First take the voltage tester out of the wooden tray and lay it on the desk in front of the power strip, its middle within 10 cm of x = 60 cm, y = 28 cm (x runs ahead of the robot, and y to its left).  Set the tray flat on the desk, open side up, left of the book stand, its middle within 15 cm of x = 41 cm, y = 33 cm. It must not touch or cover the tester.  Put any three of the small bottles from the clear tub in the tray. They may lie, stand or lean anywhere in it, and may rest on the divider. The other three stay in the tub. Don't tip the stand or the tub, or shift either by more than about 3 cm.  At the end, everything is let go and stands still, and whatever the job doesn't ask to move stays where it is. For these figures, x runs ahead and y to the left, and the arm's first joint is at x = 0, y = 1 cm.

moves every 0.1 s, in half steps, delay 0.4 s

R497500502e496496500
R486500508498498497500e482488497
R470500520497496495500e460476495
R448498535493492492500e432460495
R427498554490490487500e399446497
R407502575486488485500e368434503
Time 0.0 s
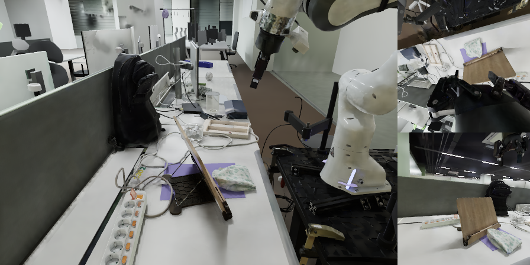C523 R543544458485593533470528409089e673479433

R390512597483488482500e338430516
R376526621478486483500e313432533
R372542649477486484500e296440554
R372558677475488485500e284454578
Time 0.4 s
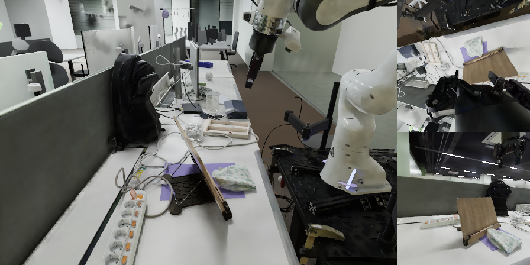C523 R538545462486594531473527408089e667475432

R379578705476488486500e282474602
R393598729477488488500e284496626
R422576668482492492500e342506602
R439590681483492494500e351524614
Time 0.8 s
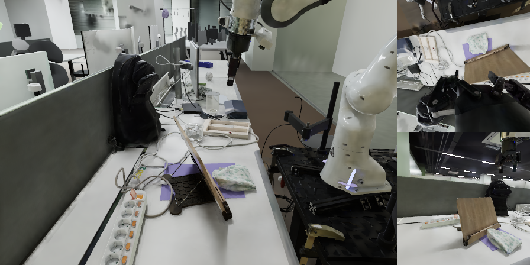C523 R524549480491597524480522404089e646467436

R456604699484492496500e363542626
R477626735485492497500e366560648
R485600685487494498500e400554618
R502620691487494498500e408570632
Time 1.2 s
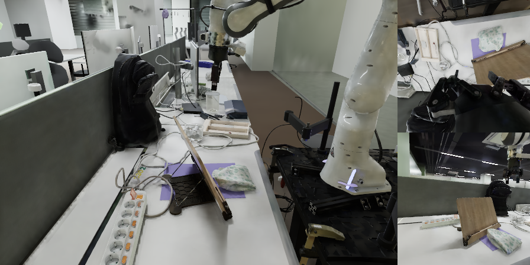C523 R513564513497599513485512402089e618466452

R518634689488492500500e423582638
R539650702489492502500e434598645
R564662708489494502500e446610650
R579664695491494501500e461614643
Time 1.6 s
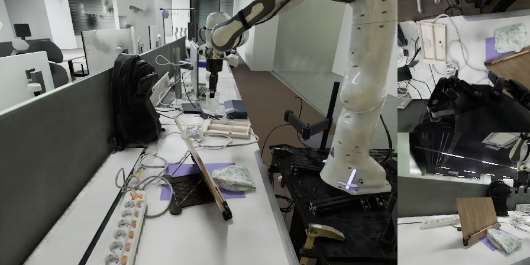C523 R514579541499600508486508401089e604471467

R577650668492494502500e473610625
R564626634495494503500e485598601
R544592599497494502500e490580575
R522556566498496504500e493556548
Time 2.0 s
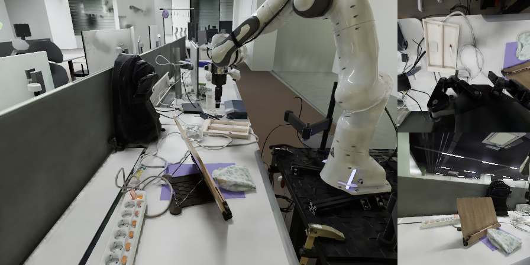C523 R524601568501600503488504401089e595482485

R501522541e495532526
R488502523
R486490515
R487490510
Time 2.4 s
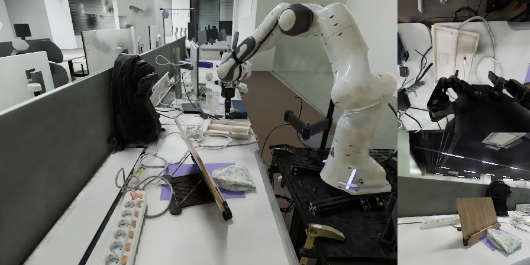C523 R538622587502600500490500401089e593495500

R489492509
R490494506
R493494504
R497498502
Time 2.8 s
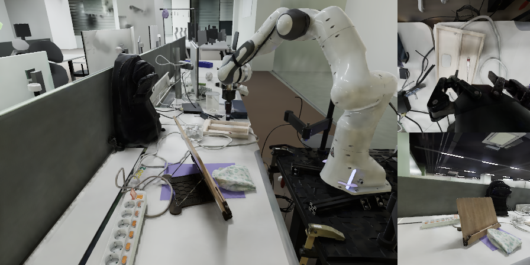C523 R538624590502600500490500401089e593499503

hold
hold
hold
hold
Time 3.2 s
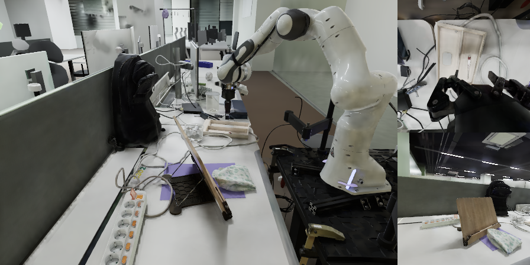C523 R537623591500600500491500400089e593499503

hold
hold
R501504502502500499460
R498510501500500500460
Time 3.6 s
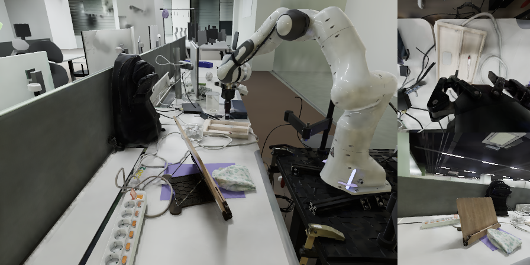C523 R537624591500600500491500400089e593499503

R498516501500500500460
R497520502500500500460
R498522504500500500460
R496522505503500501469
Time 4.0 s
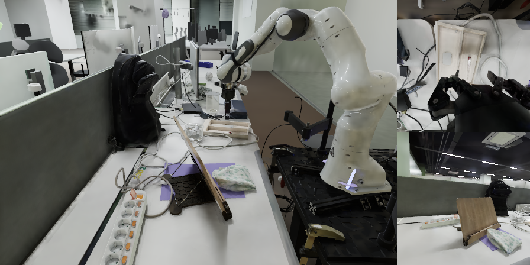C523 R537624591500600500491500400081e593499503

R494522506503500501479
R494522506503500501488
R493522508
R494522510
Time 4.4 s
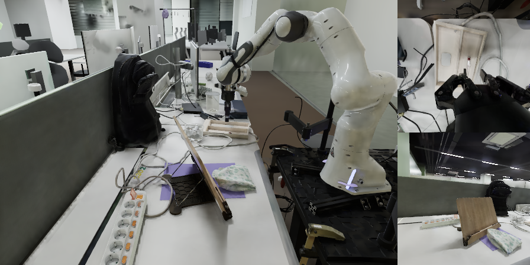C523 R537627590501600499491499400038e592501504

R493522511
R493522511
R493524511
R494524510
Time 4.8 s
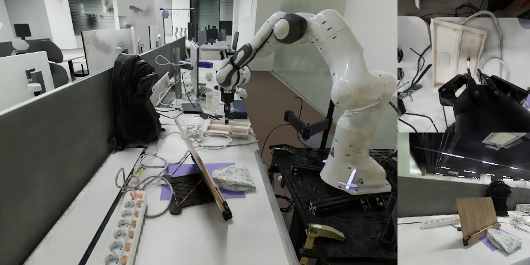C523 R537629590501600498491498400026e591502505

R494524510
R494522510
R494522510
R494522510
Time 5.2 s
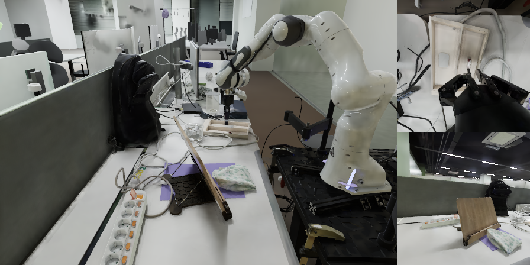C523 R537632590502600498491498400026e591504506

R493522508
R493522508
R493522508
R494524510
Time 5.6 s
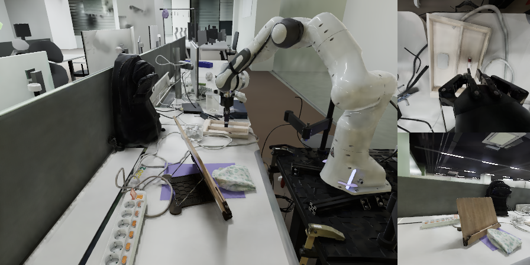C523 R536635590502600498491498400026e590506507

R494524510
R496524509
R496522509
R496522509
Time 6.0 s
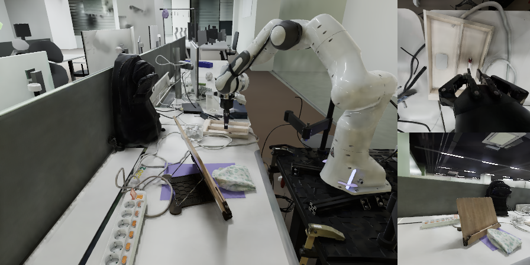C523 R536638590502600498492498400026e589508507

R493522508
R493522508
R493522508
R495522507
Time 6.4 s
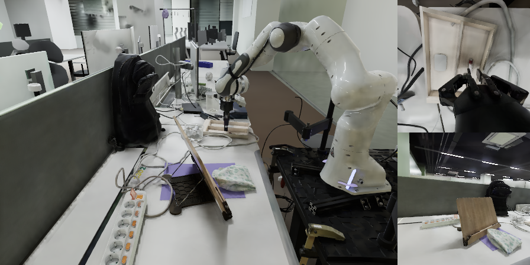C523 R536641590502600498492498400026e589510508

R496522509
R496522509
R496522509
R493522508
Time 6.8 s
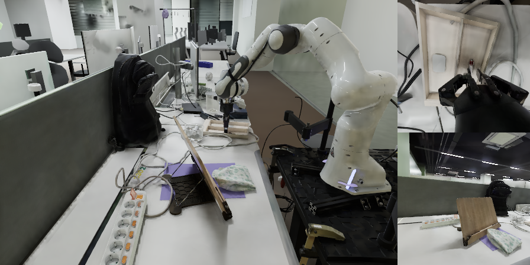C523 R536644590502600498492498400026e589512509

R493524508
R493524508
R495526507
R500500500500500500500
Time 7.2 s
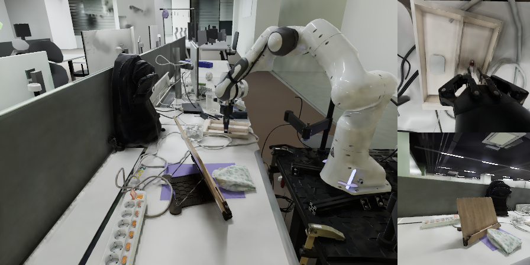C523 R536647590502600498492498400026e588513509

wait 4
R500500500500500500474
R500500500500500500474
R500500500500500500478
R500500500500500500488
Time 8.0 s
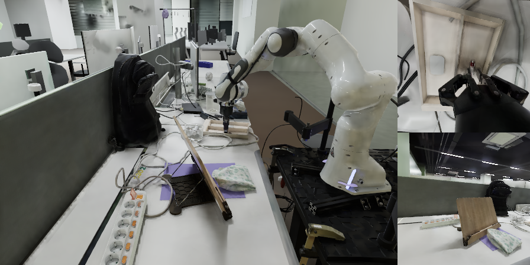C523 R536647590502600498492498400026e588514510

R500460500500500500492
R500420500500500500492
R502382499500500500492
R504354495
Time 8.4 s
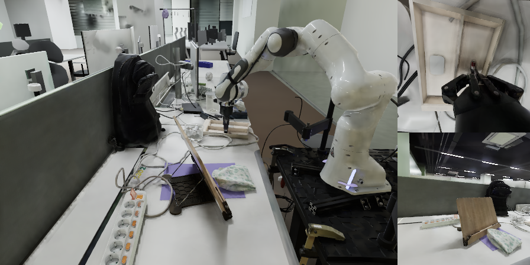C523 R536647590502600498492498400008e588514510

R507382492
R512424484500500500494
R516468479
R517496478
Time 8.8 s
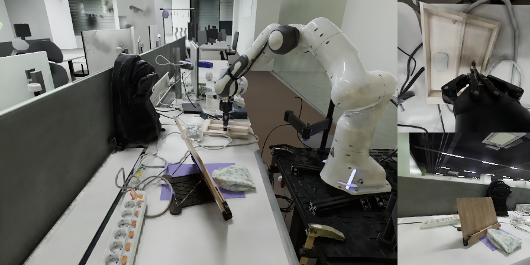C523 R535640592502600498492498400008e589511508

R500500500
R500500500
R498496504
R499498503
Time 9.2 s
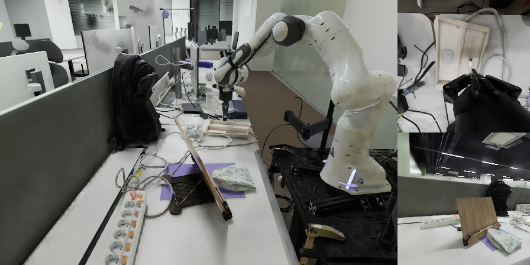C523 R535627593501600499492499400000e591504505

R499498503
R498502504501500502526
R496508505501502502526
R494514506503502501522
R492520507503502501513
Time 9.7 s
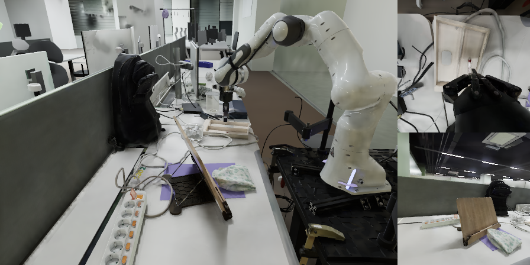C523 R535628592502600498492498400000e591504505

R489522509
R485522511504504502500
R485522514505506504500
R483520515506506503500
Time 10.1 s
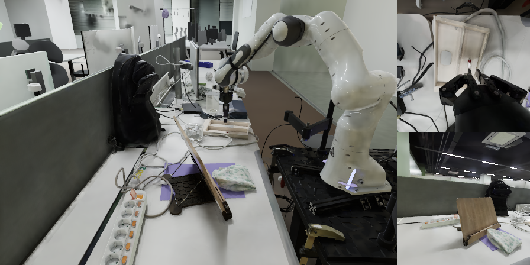C523 R535629592502600498492498400024e591504506

R483522515505506504500
R482522513504506502500
R482522513504508502500
R480522514505508504500
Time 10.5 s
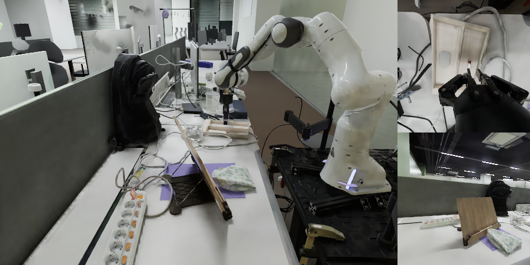C523 R535632591502600498492498400026e590506506

R480522514506508503500
R480522514506508503500
R482522513505508504500
R482522513504508502500
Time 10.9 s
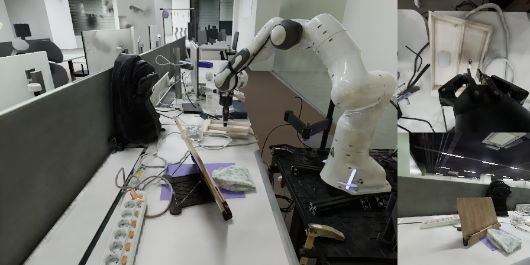C523 R535634592502600498491498400026e589507507

R485522514504508502500
R485522514504506502500
R485522514504506502500
R485522514504506502500
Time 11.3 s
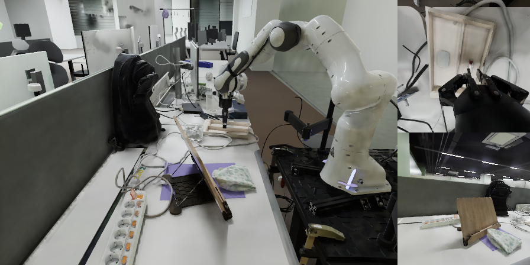C523 R534637592501600498491499400026e589509508

R485522514505506504500
R484524512505506504500
R484524512505506504500
R485522511504506502500
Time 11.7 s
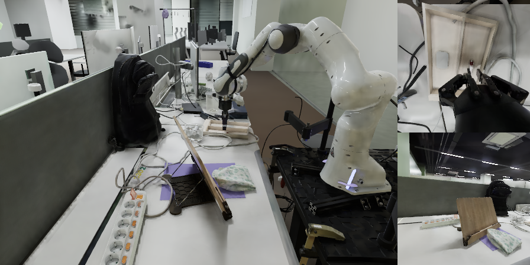C523 R534640592502600498490498400026e588511508

R484522512504506502500
R484522512504506502500
R484522512504506502500
R484522512504506502500
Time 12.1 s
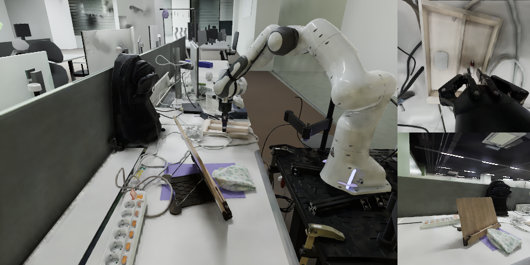C523 R534643592501600499490499400026e588513509

R486524513505506504500
R486524513505506504500
R486524513505506504500
R500500500500500500500
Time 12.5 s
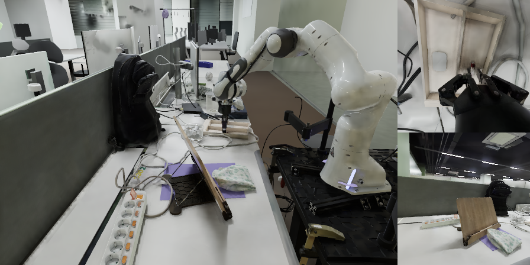C523 R534646592502600498491498400026e587515510

hold
hold
hold
R500500500500500500474
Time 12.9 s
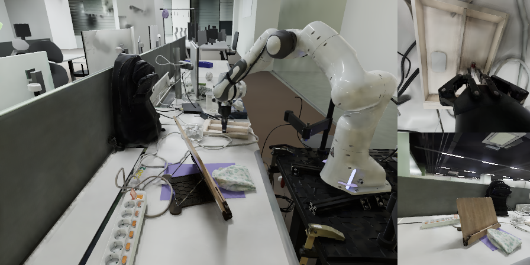C523 R534647592501600498491499400026e587516510

R500500500500500500474
R500500500500500500478
R500500500500500500488
R500500500500500500492
R500500500500500500492
R500500500500500500492
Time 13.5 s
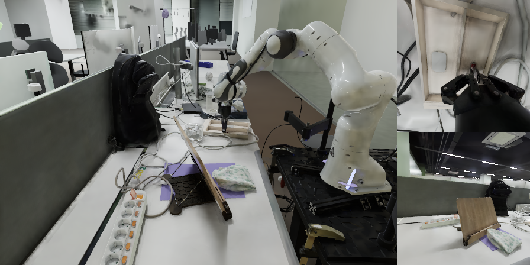C523 R534647592501600499491499400010e587516510

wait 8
R500460500
R500420500
R502382499
R502354496
R505384493
R508426486
R511468482
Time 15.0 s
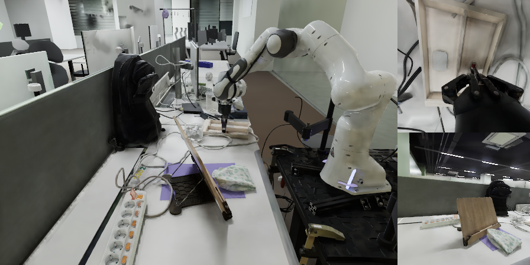C523 R534644593501600499491499400008e588514510

R511494482
R508500486
R505496493
R499490498
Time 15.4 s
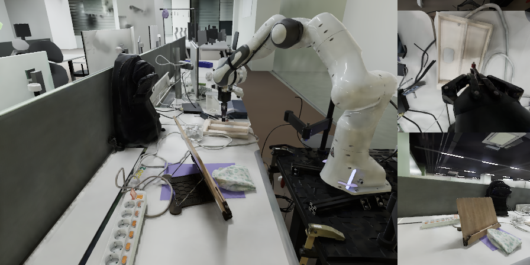C523 R533628594501600499491499400008e590506506

R498488501
R498490504
R498496504
hold
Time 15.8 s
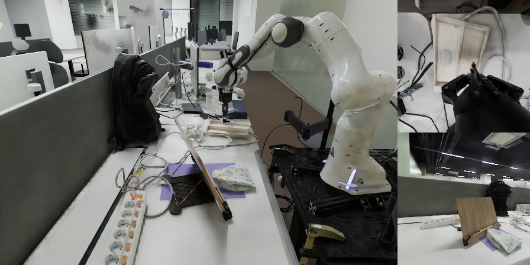C523 R534629592502600497491498400008e590505506

R498504501
R498506501
R498504501
R499502503
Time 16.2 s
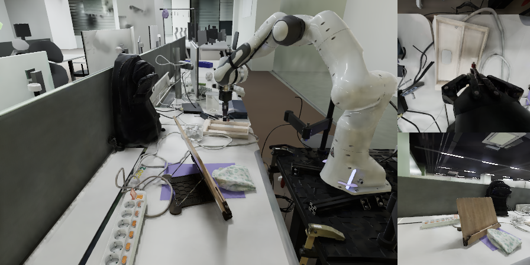C523 R534627592501600498491498400008e591504505

hold
hold
hold
hold
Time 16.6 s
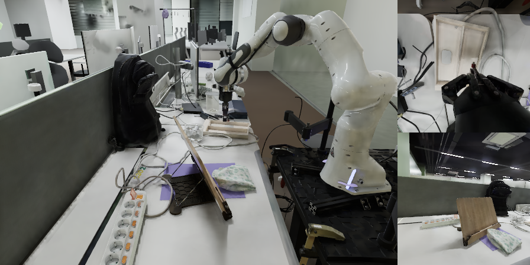C523 R534627592501600498491499400008e591503505

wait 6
R486476464500490500492
R476450426500480500492
R467424387500470500492
R468404361500464500492
R474394348500460500492
R495418385500470500492
R502422385501470497492
R503424382501468497492
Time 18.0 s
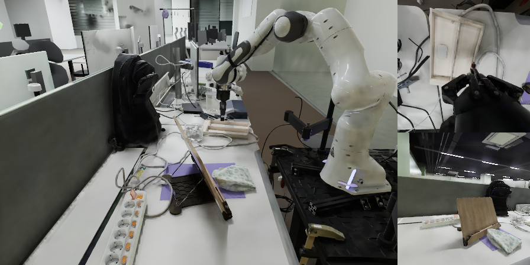C523 R529623585501600498498499400008e591499502

R497418368499462498492
R490408355499460498492
R489402349499460498492
R493400349499460498492
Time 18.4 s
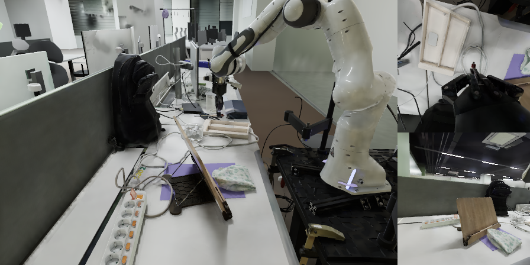C523 R523611569501600499511499401008e593487491

R494400351500458496492
R498402353500458496492
R496404354498460497492
R495406357499460498492
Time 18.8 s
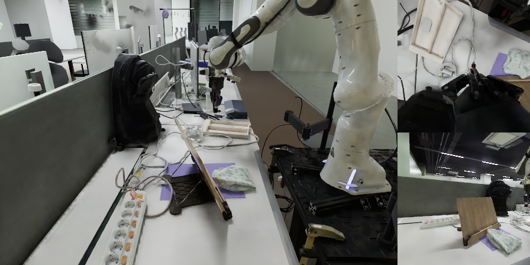C523 R517599550500600499528500404008e597479480

R494408358497460499492
R491408357497460499492
R488408356495460499492
R487408355495460499492
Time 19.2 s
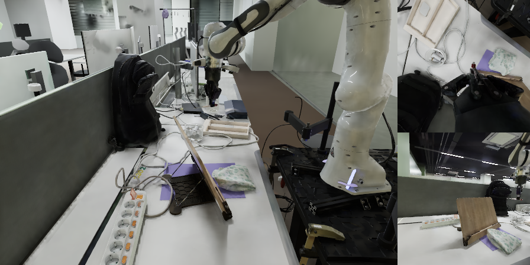C523 R512585531501600501545500410008e602472468

R485408356495462499492
R482408358496462500492
R479406362494460501492
R478406363493460500492
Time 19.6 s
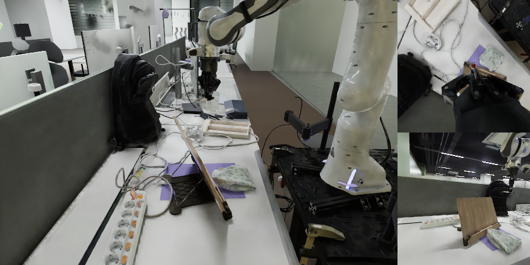C523 R507572511501600502560501420008e608468458

R476406364493460500492
R473406363493460500492
R473406363492460498492
R475428373492464498492
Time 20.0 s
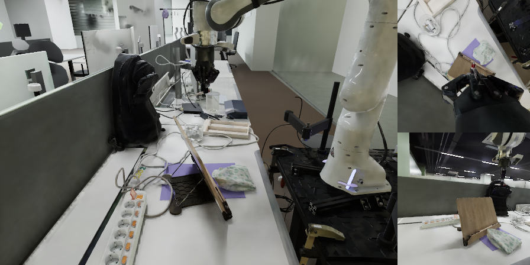C523 R503559491501600503573502431008e612466450

R476448384492468498492
R479468392492470498492
R487482422491476496492
R485502423491476496492
